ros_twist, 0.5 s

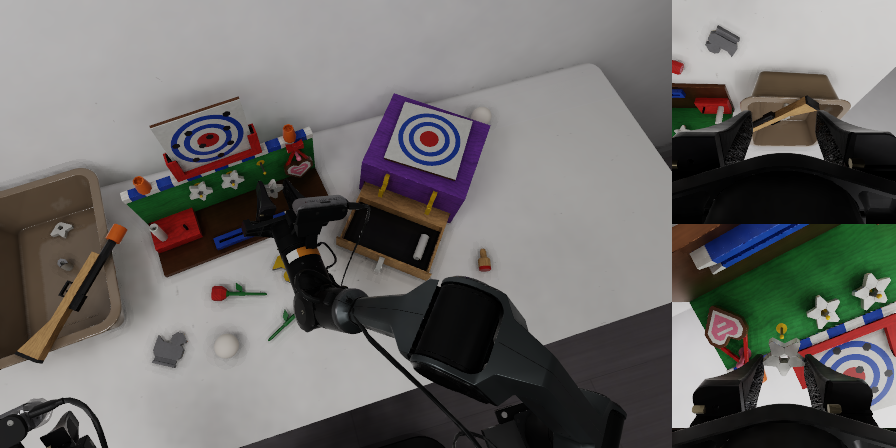R 481 -6 123, 99 8 -11, -3 91 41, 40. L 199 331 209, 61 12 -79, -17 99 2, 55. Camera 130 -7 767, 37 -11 -92, -30 -96 0

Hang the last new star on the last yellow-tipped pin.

right_twist: {linear: {x: 0.026, y: 0.005, z: -0.012}, angular: {x: 0.00, y: 0.01, z: 0.01}}
right_gripper: {position: 0.034}
left_twist: {linear: {x: 0.000, y: 0.000, z: 0.000}, angular: {x: 0.00, y: 0.00, z: 0.00}}
left_gripper: {position: 0.056}
